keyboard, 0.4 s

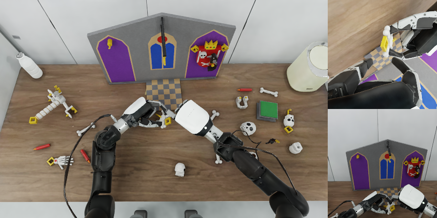R 38 749 309, -29 77 57, -84 -49 24, 37, tips -10 126 179, -7 184 173, -12 129 110, -34 125 105, -51 127 109. L -3 789 313, 88 33 -33, 44 -37 82, 31, tips 53 130 170, 49 183 164, 41 131 105, 62 128 97, 78 128 96. Camera 849, 0 91 41, 100 0 0

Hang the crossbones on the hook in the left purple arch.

R> x3 L> d5 r3 s8 k1 e1 l3 x31
